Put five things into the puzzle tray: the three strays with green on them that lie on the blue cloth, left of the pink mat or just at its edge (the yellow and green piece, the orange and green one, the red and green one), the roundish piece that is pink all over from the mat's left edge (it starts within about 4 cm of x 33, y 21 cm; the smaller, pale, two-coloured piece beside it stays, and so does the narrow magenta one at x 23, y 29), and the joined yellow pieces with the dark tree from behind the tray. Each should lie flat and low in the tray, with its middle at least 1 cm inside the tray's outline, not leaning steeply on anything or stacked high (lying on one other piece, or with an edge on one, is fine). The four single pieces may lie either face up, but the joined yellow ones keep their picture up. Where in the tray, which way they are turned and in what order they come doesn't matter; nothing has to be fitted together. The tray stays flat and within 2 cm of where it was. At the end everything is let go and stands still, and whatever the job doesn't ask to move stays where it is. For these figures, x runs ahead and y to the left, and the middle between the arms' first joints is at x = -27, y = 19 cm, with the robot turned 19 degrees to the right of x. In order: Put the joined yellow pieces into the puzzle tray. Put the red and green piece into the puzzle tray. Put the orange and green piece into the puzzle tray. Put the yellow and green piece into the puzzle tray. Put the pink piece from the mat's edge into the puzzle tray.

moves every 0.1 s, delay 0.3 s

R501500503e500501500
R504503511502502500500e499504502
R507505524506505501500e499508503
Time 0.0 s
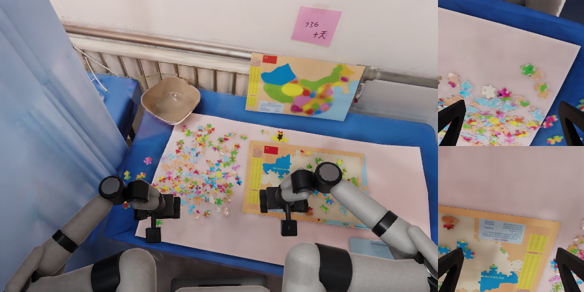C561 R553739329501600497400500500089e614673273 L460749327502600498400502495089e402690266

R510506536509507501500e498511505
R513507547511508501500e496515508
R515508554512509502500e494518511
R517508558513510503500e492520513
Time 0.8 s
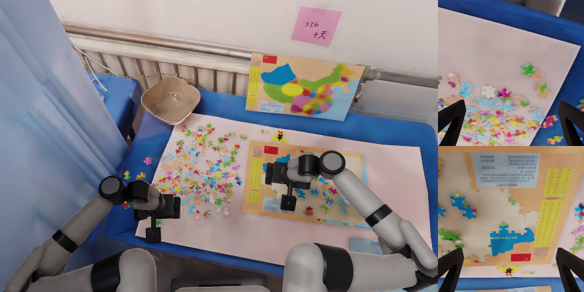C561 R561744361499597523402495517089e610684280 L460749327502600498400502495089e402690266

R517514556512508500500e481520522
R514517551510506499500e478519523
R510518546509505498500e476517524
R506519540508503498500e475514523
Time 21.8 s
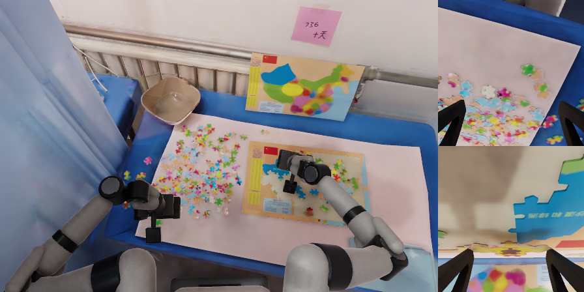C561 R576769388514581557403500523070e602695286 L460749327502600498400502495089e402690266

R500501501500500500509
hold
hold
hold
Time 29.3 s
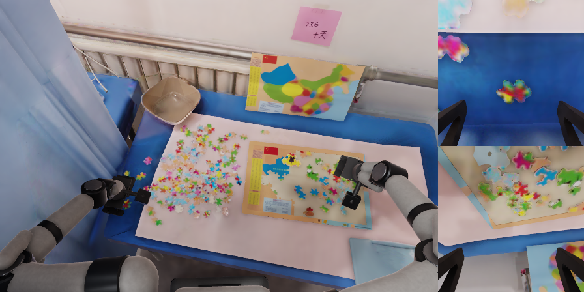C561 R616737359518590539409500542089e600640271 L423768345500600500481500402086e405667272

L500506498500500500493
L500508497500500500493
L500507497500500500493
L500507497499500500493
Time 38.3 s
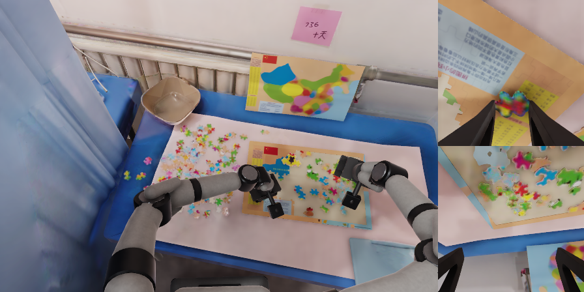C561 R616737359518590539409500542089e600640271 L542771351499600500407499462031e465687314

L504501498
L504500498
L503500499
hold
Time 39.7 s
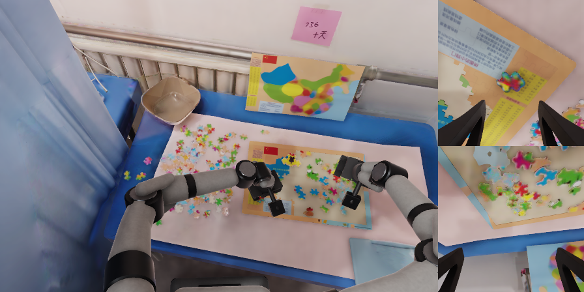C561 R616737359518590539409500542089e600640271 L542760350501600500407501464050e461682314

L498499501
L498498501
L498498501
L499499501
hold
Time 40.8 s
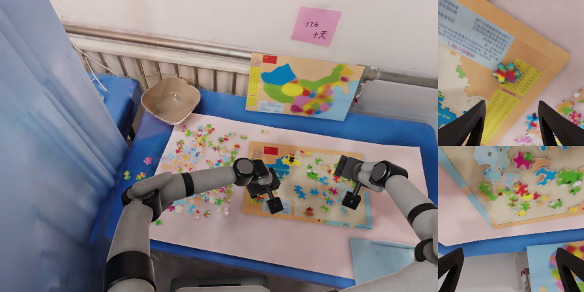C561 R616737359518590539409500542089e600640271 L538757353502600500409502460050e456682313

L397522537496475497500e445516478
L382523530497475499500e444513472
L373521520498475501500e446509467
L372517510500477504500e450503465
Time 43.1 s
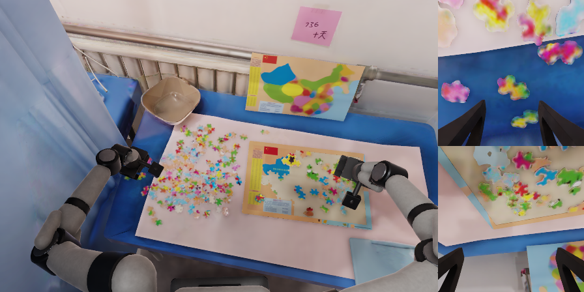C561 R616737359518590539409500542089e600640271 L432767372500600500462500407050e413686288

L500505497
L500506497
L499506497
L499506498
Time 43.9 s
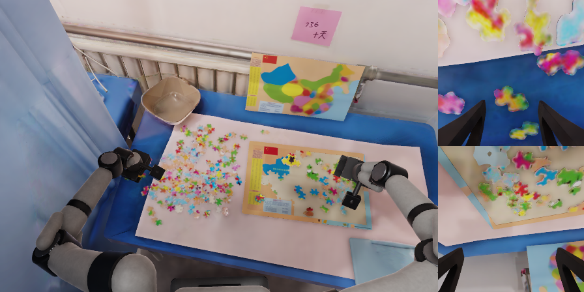C561 R616737359518590539409500542089e600640271 L433770371501600500462500408050e414688287

L498506499
L498506499
L497505499
L497505499
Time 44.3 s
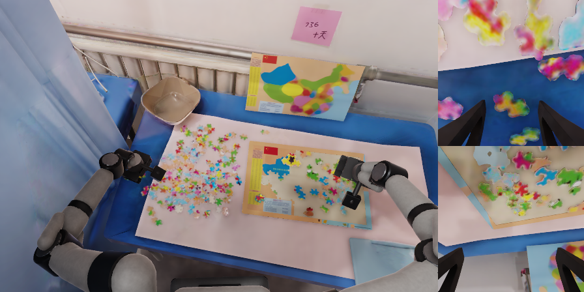C561 R616737359518590539409500542089e600640271 L434772371501600500462500408050e414689288

L497505499
L498506499
L498506499
L500500500
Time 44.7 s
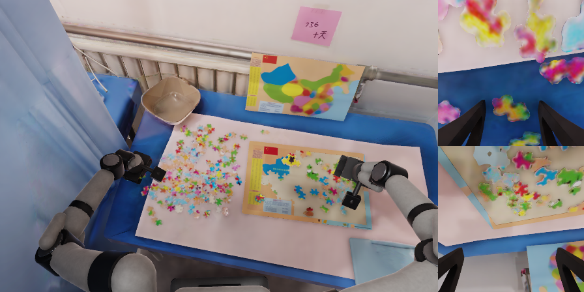C561 R616737359518590539409500542089e600640271 L434773371500600500462500408050e414689288

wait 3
L499503498
L500505497
L499505497500500500495
L499504497500500500495
L499504498500500500493
L500504498500500500493
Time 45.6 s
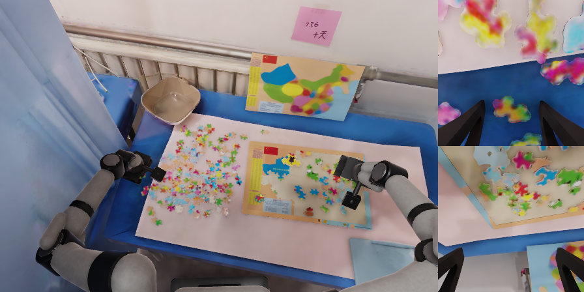C561 R616737359518590539409500542089e600640271 L434773371501600500462500408050e414690288

L500504498500500500493
L500504498500500500493
L500504497500500500493
L500503498500500500493
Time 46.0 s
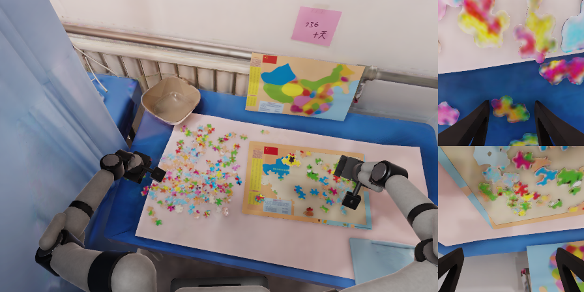C561 R616737359518590539409500542089e600640271 L434773371501600500461501408040e414689288

L500504498500499500493
L500504499500499500493
L500504499500500500493
L500503498500499500493
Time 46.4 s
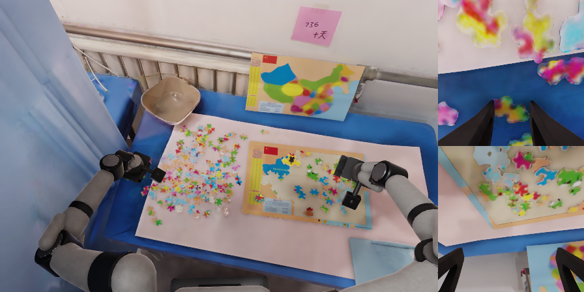C561 R616737359518590539409500542089e600640271 L433773371500600500461500408031e414689287

L500503498500499500495
L500503498500499500495
L500499499500500500507
L499495500
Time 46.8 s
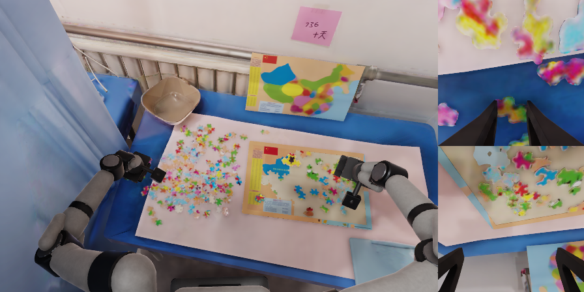C561 R616737359518590539409500542089e600640271 L434773370500600500461501408027e414689287

L502480500
L504467499
L506459499
L507459499
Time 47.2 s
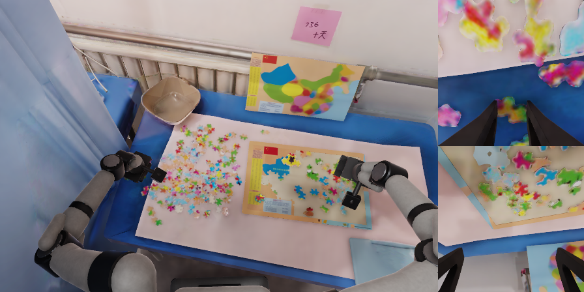C561 R616737359518590539409500542089e600640271 L435772370501600501461501408027e414689287

L504477497
L497492498
L493500498498498501500
L495501497498498501500
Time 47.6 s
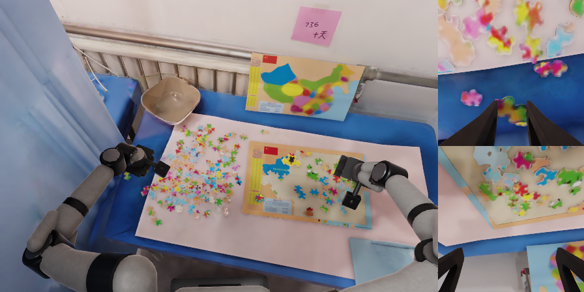C561 R616737359518590539409500542089e600640271 L440758370502600502460502408027e411682286

L495500498
L496500499
L497500499
L498501499
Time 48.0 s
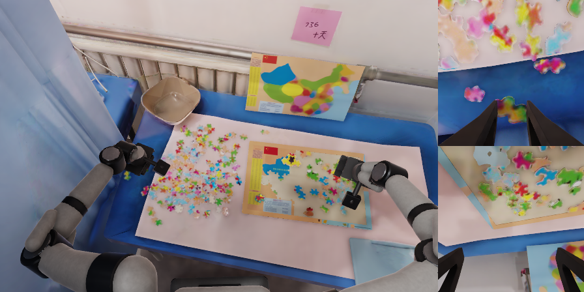C561 R616737359518590539409500542089e600640271 L440757370501600501460502408027e411681286

hold
hold
hold
hold
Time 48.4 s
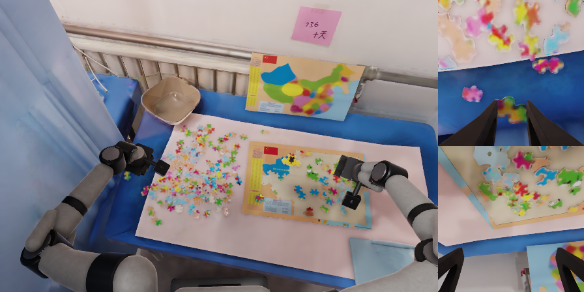C561 R616737359518590539409500542089e600640271 L439757370501600501461501408027e411682286

hold
L504501500e501501502
L518505501499502498500e506504506
L538510503498505496500e513508514
L561512505498508493500e521511521
L579512505499511492500e528512526
L591510503499513492500e535512530
L601507499499515493500e543510532
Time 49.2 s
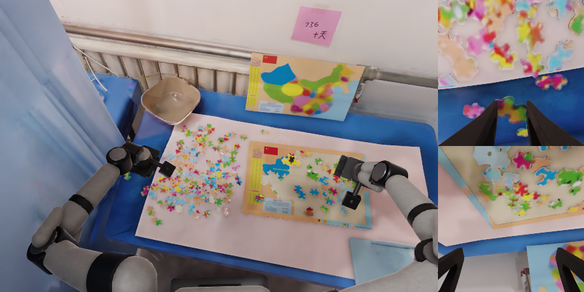C561 R616737359518590539409500542089e600640271 L450762369504600496457498410027e416684291

L608503495500517494500e550506533
L611500488501519496500e555502531
L608496483503520497500e559497527
L602493479504521499500e560492523
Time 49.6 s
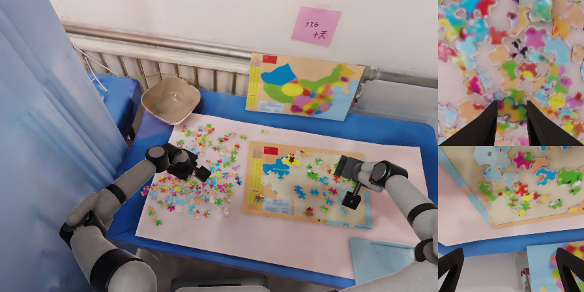C561 R616737359518590539409500542089e600640271 L482768368510599490443498418027e429688301

L592490476505520501500e561489517
L584488475506519501500e558487512
L573489476507518501500e553486507
L560489479508515502500e547486502
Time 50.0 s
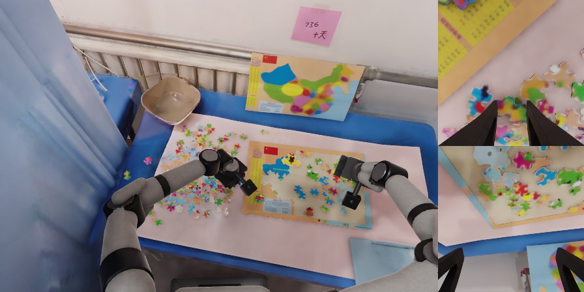C561 R616737359518590539409500542089e600640271 L526769359507599489420498439027e454686312

L548490482507513502500e538487500
L536491487506510501500e529490498
L522493493504506499500e517493499
L510496498502503499500e506496499
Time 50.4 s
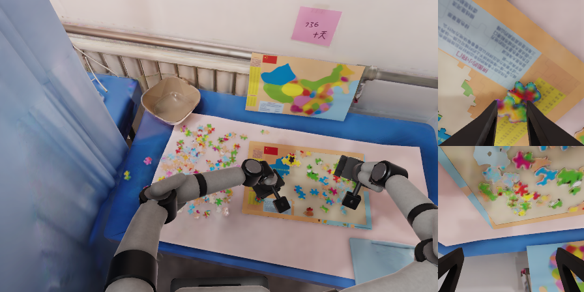C561 R616737359518590539409500542089e600640271 L550766350500600496409498458027e471682315

L503498502
L503499501
L503499500
L503499500
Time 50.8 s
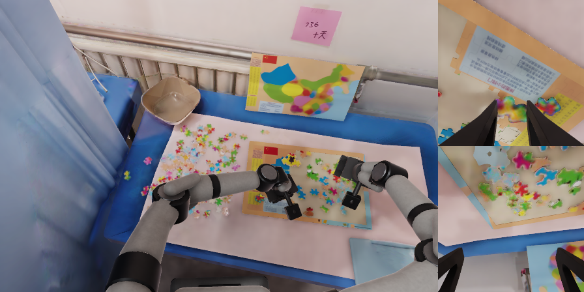C561 R616737359518590539409500542089e600640271 L555765348500600499407499463027e477680314

L503499500
L503499500
L502499500
hold
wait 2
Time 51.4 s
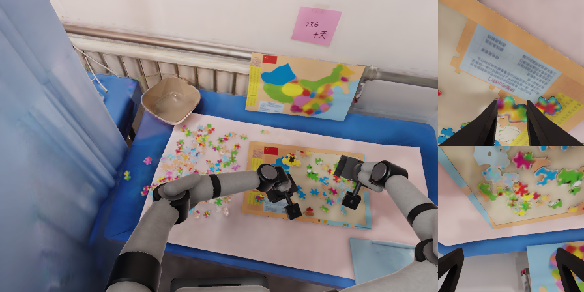C561 R616737359518590539409500542089e600640271 L555765348500600499407500463027e478680314

L500506500
L500512500
L500511499
L500511496
L501510498
L500509498
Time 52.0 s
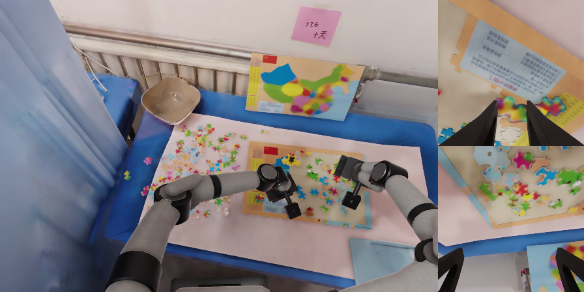C561 R616737359518590539409500542089e600640271 L555767349500600500407500462027e478681314

L500507498
L500504498500500500522
L500502498500500500522
L500502499500500500512
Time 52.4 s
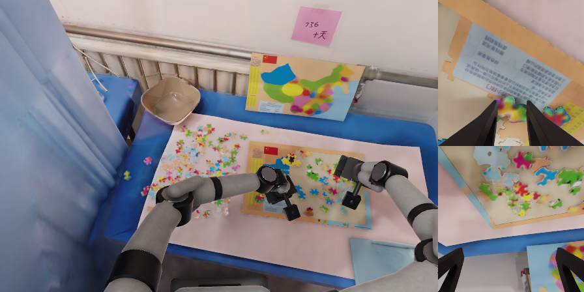C561 R616737359518590539409500542089e600640271 L555770349500600500407500463027e479683314

hold
L500501498
hold
L499498499
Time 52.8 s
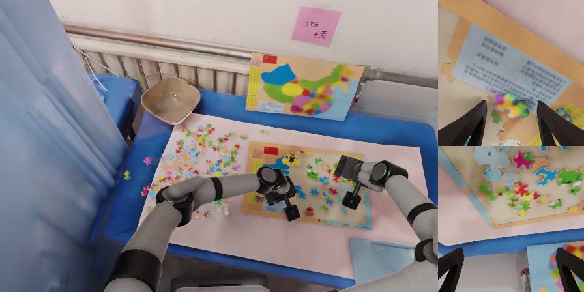C561 R616737359518590539409500542089e600640271 L555771349500600500407500463048e479683314

L500495500
L495479502
L489463504
L482454509
L477455511
L474457510
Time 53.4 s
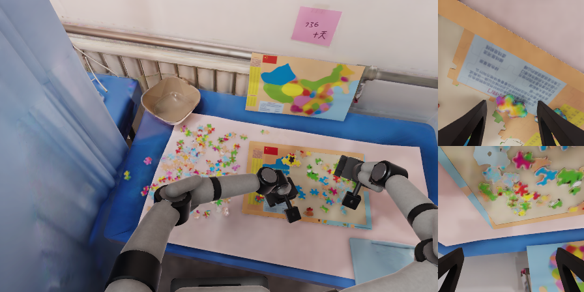C561 R616737359518590539409500542089e600640271 L555764347502600499407501465048e475679314

L476456510
L485472507
L492490505
L496500499
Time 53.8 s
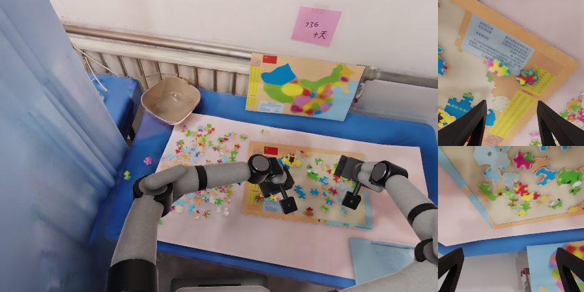C561 R616737359518590539409500542089e600640271 L548748349501600500407501464048e468670315

L498500498
L498500499
L497500499
hold
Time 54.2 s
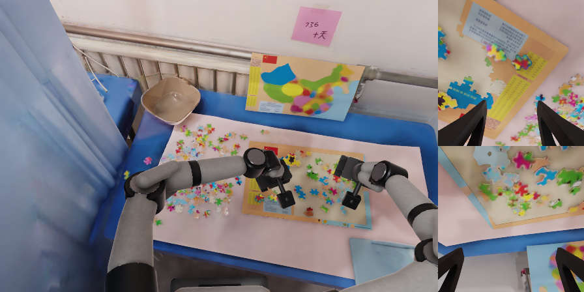C561 R616737359518590539409500542089e600640271 L546743351501600501407502463048e465666315

hold
hold
hold
L497501504500499500500e497503500
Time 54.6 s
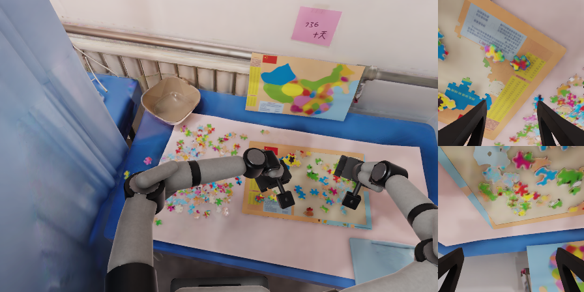C561 R616737359518590539409500542089e600640271 L546743350501600501407501463048e464666315

L488503514501496498500e487510500
L474506528503491496500e473519499
L454512542505486495500e459528496
L432520548506482497500e450535490
L410529550507478500500e444540482
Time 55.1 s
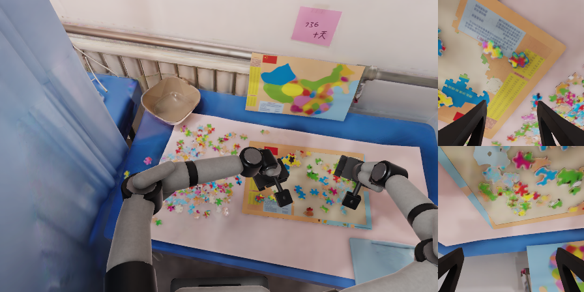C561 R616737359518590539409500542089e600640271 L543743354502600502408503460048e461669315

L390536546508476504500e442541473
L372541536508476508500e442538465
L360541521509477513500e445532458
L356537506509478517500e450525455
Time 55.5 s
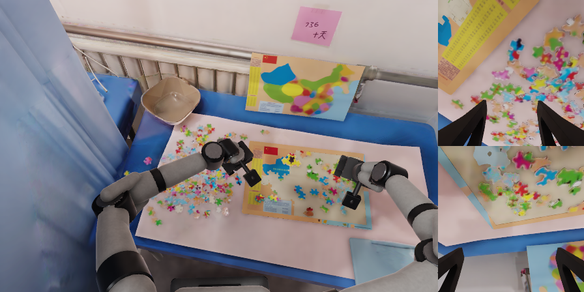C561 R616737359518590539409500542089e600640271 L508751376502599517424512436048e439683307

L364529493507482520500e458517455
L379519485506486521500e466510459
L402509482505490519500e473504466
L428503483503493515500e481501474
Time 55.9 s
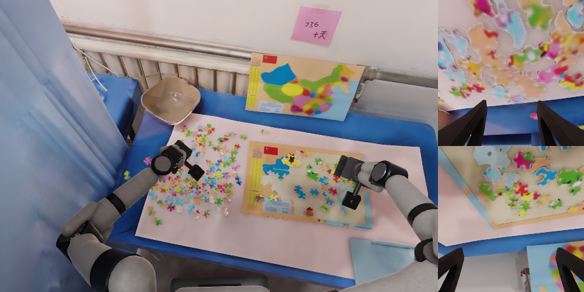C561 R616737359518590539409500542089e600640271 L458763381477594526442508419048e421693293

L457500489502496509500e489500485
L484500496501499503500e496500494
L498500501
L500498503
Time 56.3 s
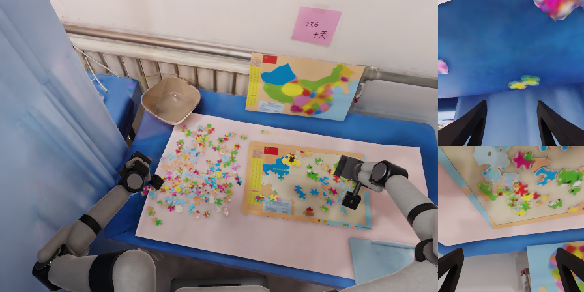C561 R616737359518590539409500542089e600640271 L420766373450583526453500412048e411695280

L500498503
L500499502
L500499502
L501499502
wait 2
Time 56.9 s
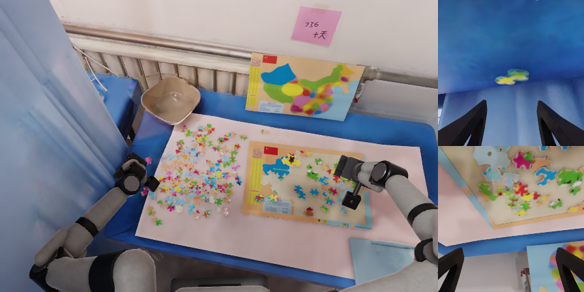C561 R616737359518590539409500542089e600640271 L419766373450583526453499412048e411695279

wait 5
L500502499
L500504499
L500505498
L500505498
L499505498
L499506498
L498506497
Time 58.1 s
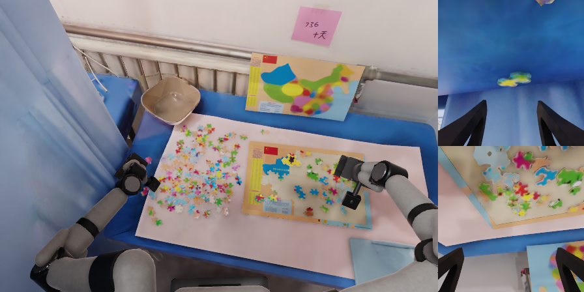C561 R616737359518590539409500542089e600640271 L419767373451583527452500412048e411696279

L498506497
L498506497
L498507498
L499508498
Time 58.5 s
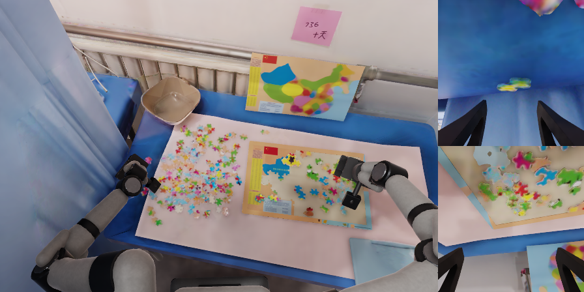C561 R616737359518590539409500542089e600640271 L420768373451583527452500412048e411697279

L499507497
L499506497
L498506498
L498506498
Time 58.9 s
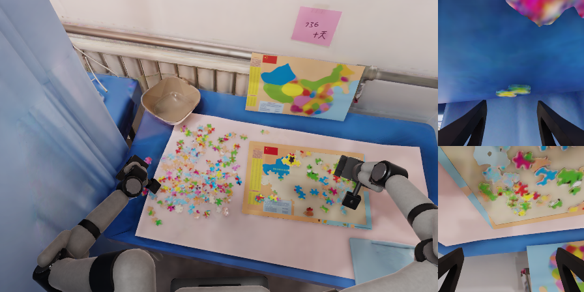C561 R616737359518590539409500542089e600640271 L420770372451583527452500412048e411698279

L498507498
L499506498
L499506498e501498503
L499506498e501498503
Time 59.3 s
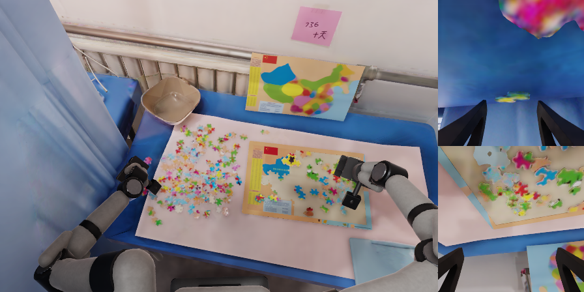C561 R616737359518590539409500542089e600640271 L420771373451583527452500412048e412698279

L500500500500500500500
L500500500
L499500498
L498499497
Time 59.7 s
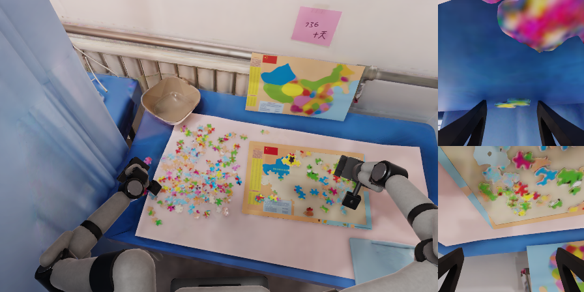C561 R616737359518590539409500542089e600640271 L421771373451583529452502413048e412699279

L498499497
L497499497
L495499495499498501500
L494499494499497501500
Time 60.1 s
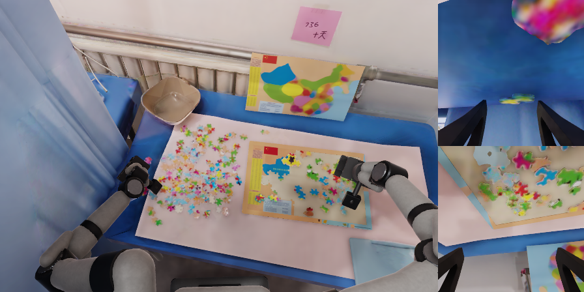C561 R616737359518590539409500542089e600640271 L421771373451583529451502413048e412699279

L495500495498497501500
L495502495
L497502497
L497503497
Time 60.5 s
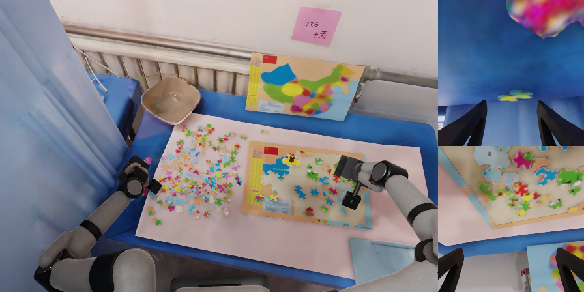C561 R616737359518590539409500542089e600640271 L420770372450582528452501412048e412698278

L496504497
L496504497
L497505497
L498505498
L498505498
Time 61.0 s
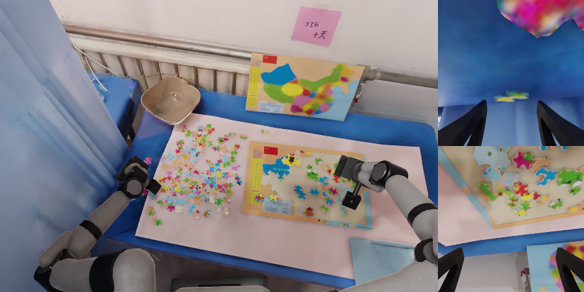C561 R616737359518590539409500542089e600640271 L419771372450582527453500412048e412698278

L499504498
L498504498
L498505498
L498505499
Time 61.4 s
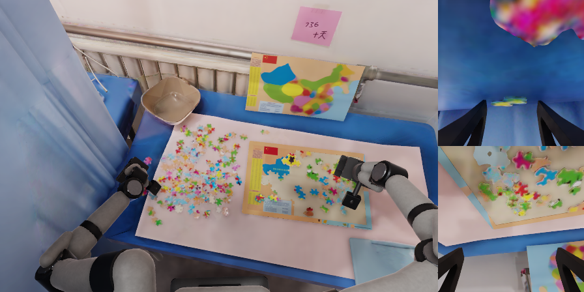C561 R616737359518590539409500542089e600640271 L419772372450583526453500412048e412699279

L500500500
L500500500500500500500
hold
hold
